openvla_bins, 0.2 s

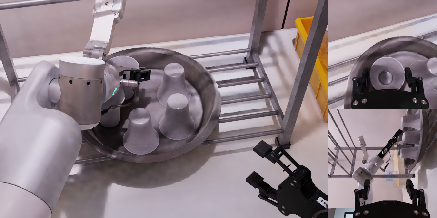R 135 80 705, -71 -54 45, 0 63 77, 69. L -76 -69 908, 12 -18 98, 99 13 -10, 68. Camera 782, 0 -63 -78

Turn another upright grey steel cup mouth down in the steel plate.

128 128 128 128 128 128 255 129 128 131 128 130 127 106
